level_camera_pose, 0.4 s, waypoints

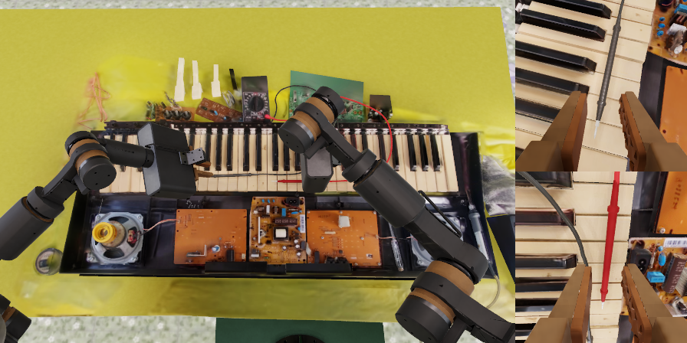R 101 824 325, 0 100 0, 2 0 -100, 15. L -119 832 333, 63 76 15, 23 0 -97, 17. Camera 935, -1 93 37, 100 1 0
R525706331500600500502500400015 L470708333563576515523500403017

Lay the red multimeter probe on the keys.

done
